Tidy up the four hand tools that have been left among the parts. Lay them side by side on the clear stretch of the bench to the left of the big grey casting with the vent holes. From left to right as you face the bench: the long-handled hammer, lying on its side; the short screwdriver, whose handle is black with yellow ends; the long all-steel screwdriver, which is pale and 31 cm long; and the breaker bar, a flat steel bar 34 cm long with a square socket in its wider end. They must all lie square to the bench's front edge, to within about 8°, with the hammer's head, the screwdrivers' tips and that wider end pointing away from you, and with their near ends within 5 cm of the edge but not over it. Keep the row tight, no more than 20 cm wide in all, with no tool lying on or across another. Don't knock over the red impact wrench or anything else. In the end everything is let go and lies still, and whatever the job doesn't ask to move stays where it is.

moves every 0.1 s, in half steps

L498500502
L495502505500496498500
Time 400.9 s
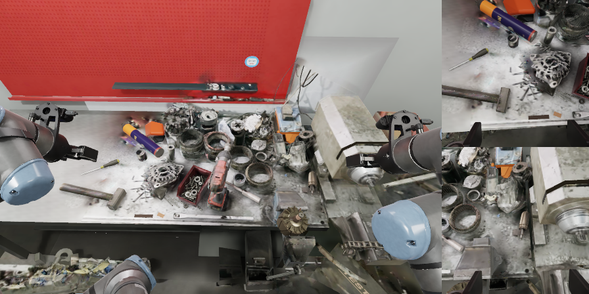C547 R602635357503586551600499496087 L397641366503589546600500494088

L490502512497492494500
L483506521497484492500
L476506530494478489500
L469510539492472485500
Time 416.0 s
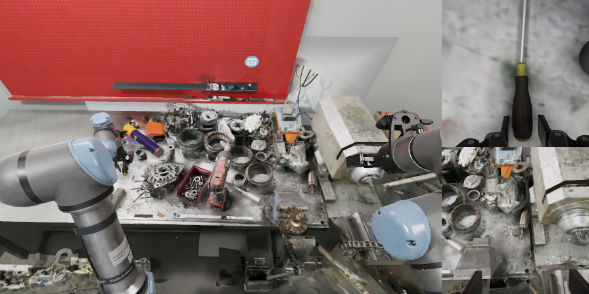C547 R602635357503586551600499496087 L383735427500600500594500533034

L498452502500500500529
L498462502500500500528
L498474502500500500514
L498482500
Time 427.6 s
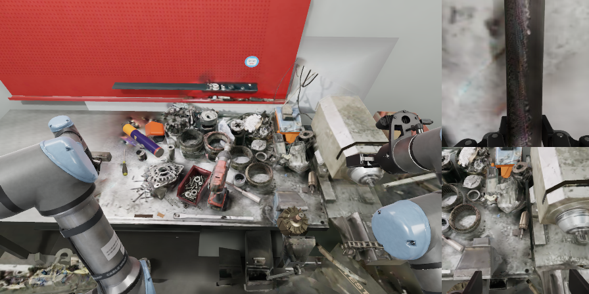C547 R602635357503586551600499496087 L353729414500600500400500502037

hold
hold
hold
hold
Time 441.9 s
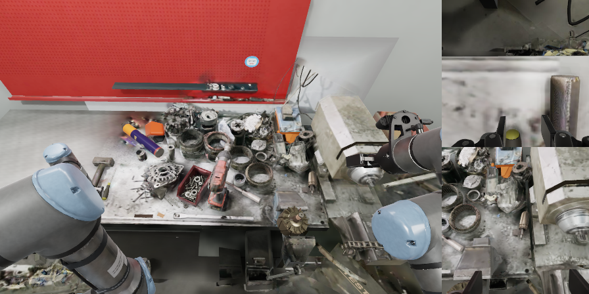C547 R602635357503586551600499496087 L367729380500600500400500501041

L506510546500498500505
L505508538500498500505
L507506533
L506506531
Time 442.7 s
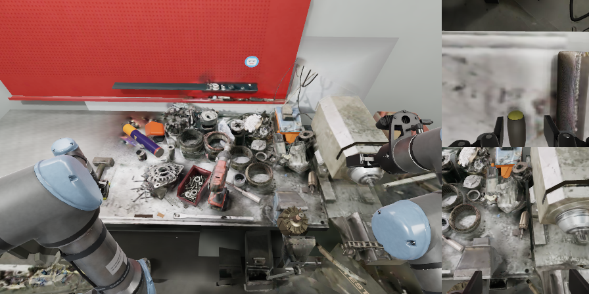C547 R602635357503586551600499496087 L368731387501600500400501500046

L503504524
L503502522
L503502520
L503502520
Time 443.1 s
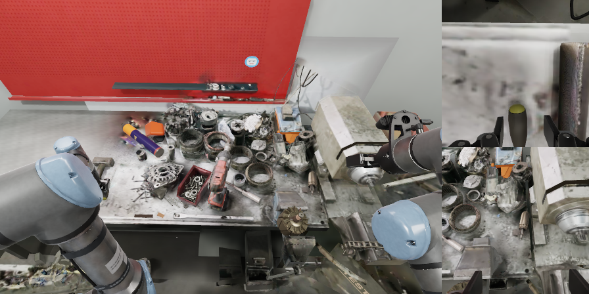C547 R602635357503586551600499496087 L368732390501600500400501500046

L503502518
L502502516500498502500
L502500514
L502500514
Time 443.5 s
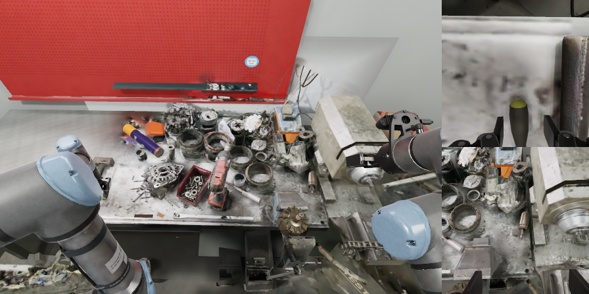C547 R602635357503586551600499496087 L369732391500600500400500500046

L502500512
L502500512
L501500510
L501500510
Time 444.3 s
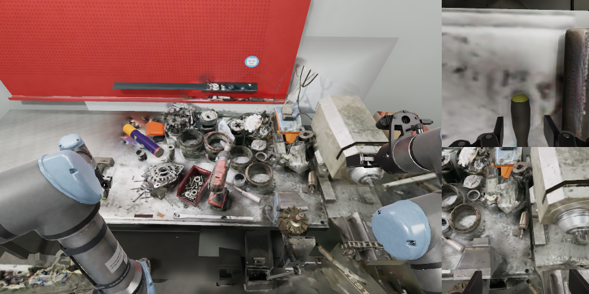C547 R602635357503586551600499496087 L369733393500600499400500499046

L500500512
L501500510
L501500508
L501498506
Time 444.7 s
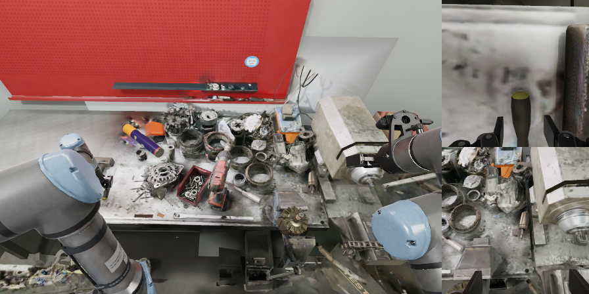C547 R602635357503586551600499496087 L369733394500600499400500499046

L499498504
L499498504
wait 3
L500510500
L500522500500498500500
L502532498
L503538495
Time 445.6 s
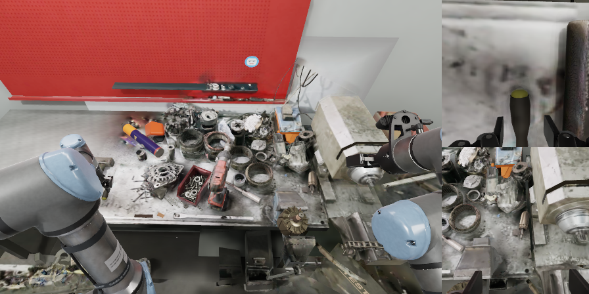C547 R602635357503586551600499496087 L369735395500600500400500499046

L503532495
L503530495
L501528496
L501524496
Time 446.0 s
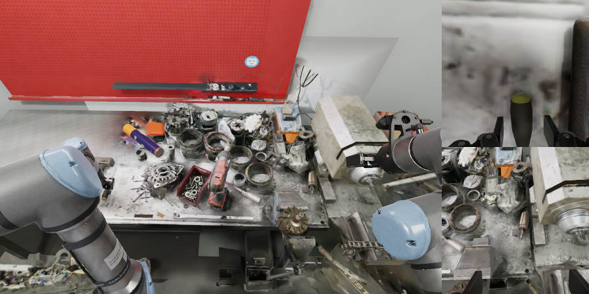C547 R602635357503586551600499496087 L369738395500600500400500498046

L501520496
L501516496
L501512496
L501508496500498500460
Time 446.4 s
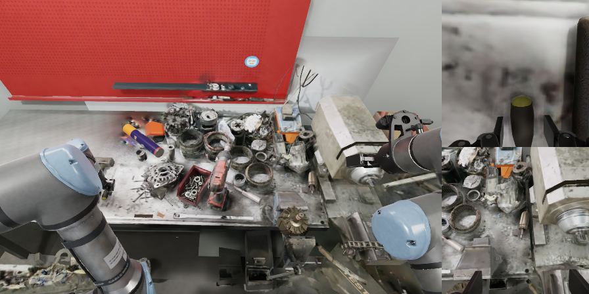C547 R602635357503586551600499496087 L369740395500600500400500498046

L501506496500498500460
L501504496500498500460
L501504496
L502502498500500500469
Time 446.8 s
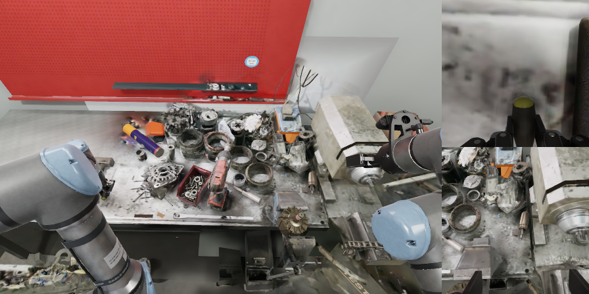C547 R602635357503586551600499496087 L369740395500600500400500498025

L502502498500500498476
L502502498498500498476
L501502496498500498476
L501502496
hold
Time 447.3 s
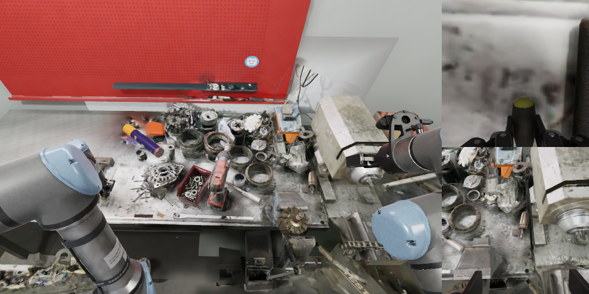C547 R602635357503586551600499496087 L369740395500600500400500497025

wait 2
L502490498
L502478498
L500466498
L498454500
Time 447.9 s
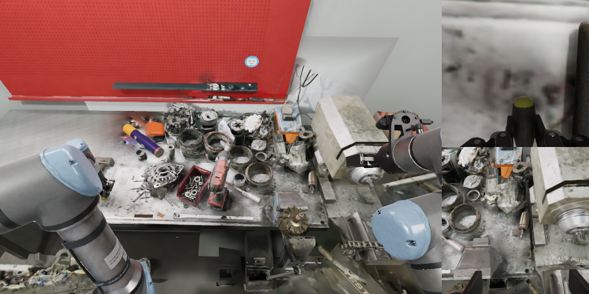C547 R602635357503586551600499496087 L370739394500600499400500497025

L498450502
L498460500
L498472500
L498482500
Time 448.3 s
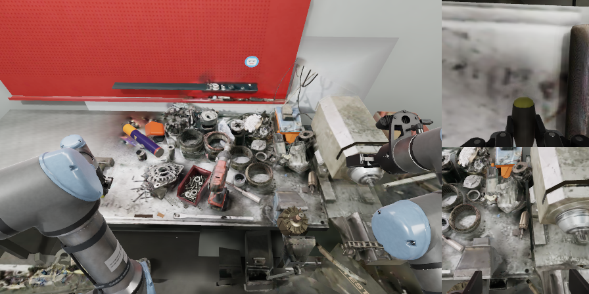C547 R602635357503586551600499496087 L370734394500600499400500497025

L498488500
L498492502
L500494502
L500498502
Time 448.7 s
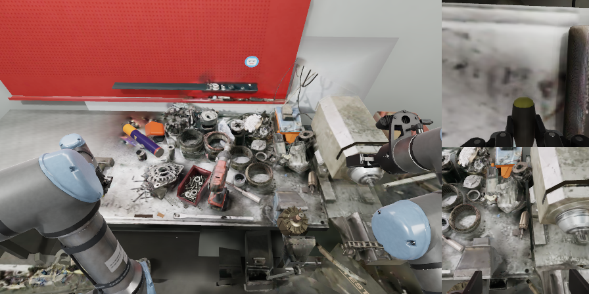C547 R602635357503586551600499496087 L370733394500600499400500497025

L488486461502504500490
L476468386502508500490
L472462348502510500490
L479468364502508500490
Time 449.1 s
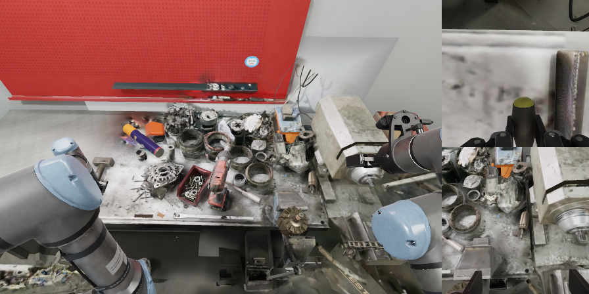C547 R602635357503586551600499496087 L367730385500600500400500500025

L488480403
L496490444
L500496472
L500500486
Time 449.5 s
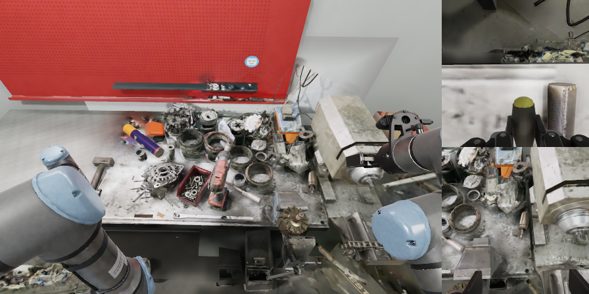C547 R602635357503586551600499496087 L366728376500600500400500501025

L501500492
L501502496
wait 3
L502514498
L502526498
L500536500
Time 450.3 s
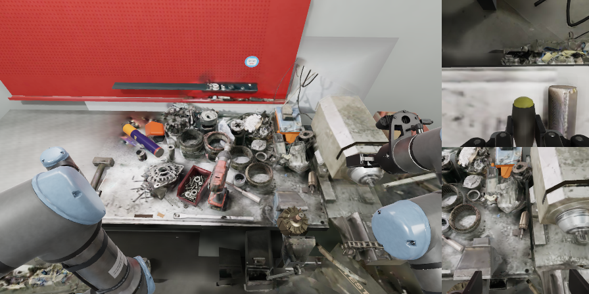C547 R602635357503586551600499496087 L366729375500600500400500502025

L500544500
L500548500
L500550500
L500542500
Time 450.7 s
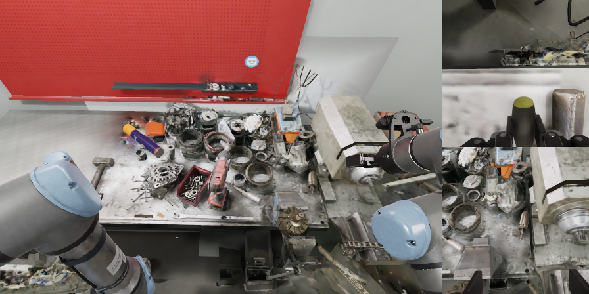C547 R602635357503586551600499496087 L366735375500600500400500502025

L500536500
L500532498
L500526498
L500522498
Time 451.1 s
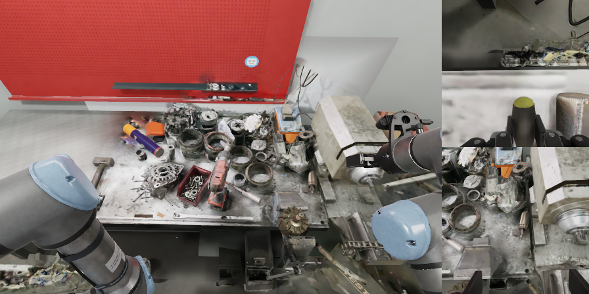C547 R602635357503586551600499496087 L366738375500600500400500502025

L500516500
L500512500
L500508500498500500514
L502506500498500500509
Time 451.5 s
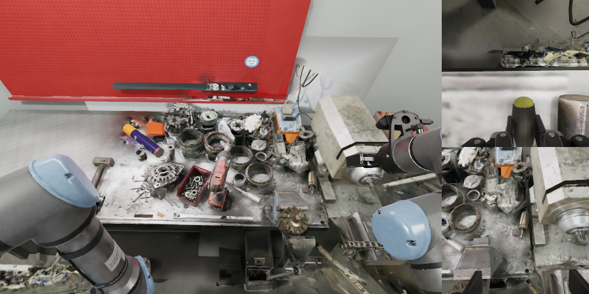C547 R602635357503586551600499496087 L366740375500600500400500502025

L502504500498500500509
L500502500500500500509
hold
hold
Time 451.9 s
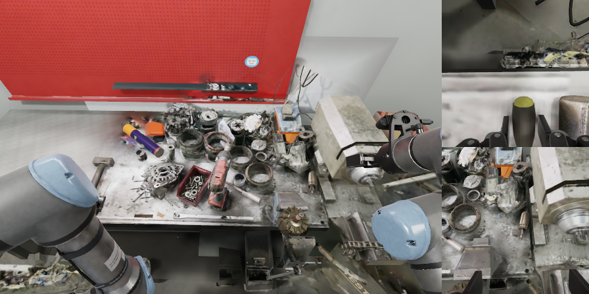C547 R602635357503586551600499496087 L366740375500600500400500502033

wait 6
L502488500
L502476500
L502466500
L500456502
L498456502
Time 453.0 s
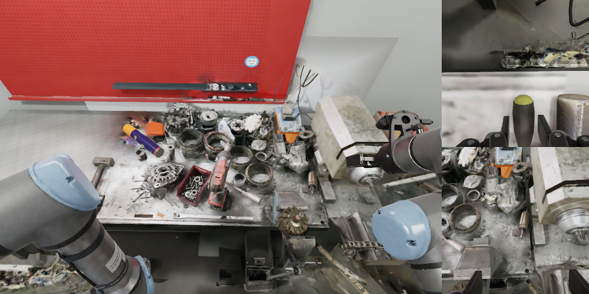C547 R602635357503586551600499496087 L366737375500600500400500502033

L498454502
L498452502
L498456502
L498466502
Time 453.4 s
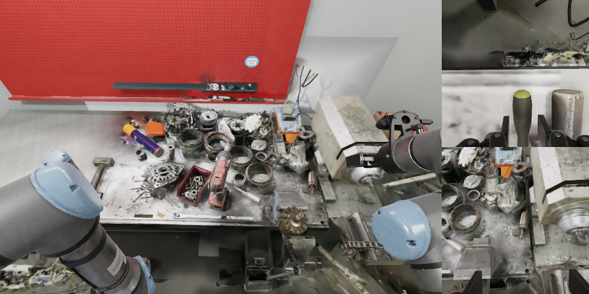C547 R602635357503586551600499496087 L366732375500600500400500502033

L498478502
L498486502
L498492502
L500494502
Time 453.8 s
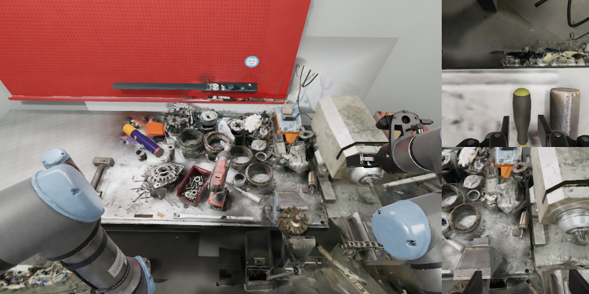C547 R602635357503586551600499496087 L366730375500600500400500502033

L500494502
L500496502
L498496502
L498496502
L498496502
L498496502
L498496502
L500496502
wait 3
L503498504
L508494513
L518488528500496500500
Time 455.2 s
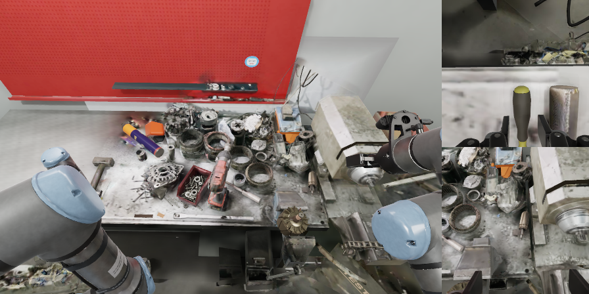C547 R602635357503586551600499496087 L366729376500600500400500501033

L530480544500492500500
L545470564498488500500
L564460582498484500500
L582450597498482500500
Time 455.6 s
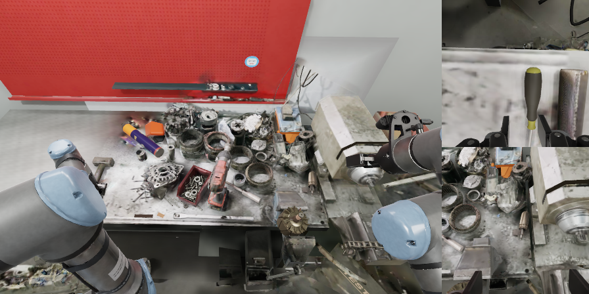C547 R602635357503586551600499496087 L371726383500600500400500497033

L605440610500478500500
L626432620500476500500
L651422624500474500500
L675414625500472498500
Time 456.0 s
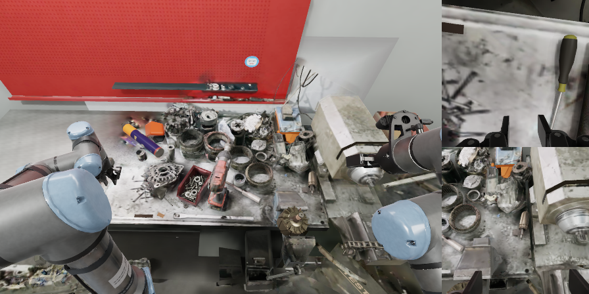C547 R602635357503586551600499496087 L385717397500600500401500487033

L701406621500470498500
L724400614500468498500
L680424584500476500500
L696420571500476500500
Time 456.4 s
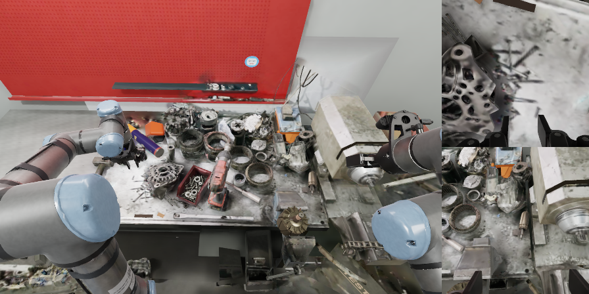C547 R602635357503586551600499496087 L409706411500600500403500475033

L715416560498474500500
L745404550498470500500
L701424534498476500500
L717418522500474500500
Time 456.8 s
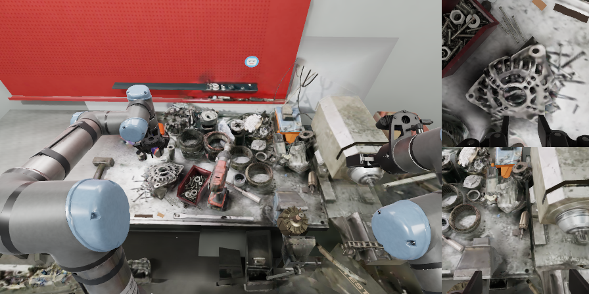C547 R602635357503586551600499496087 L435696417500600500406500465033

L733414505500474500500
L757404488500472500500
L708424485500478500500
L716422469500476500500
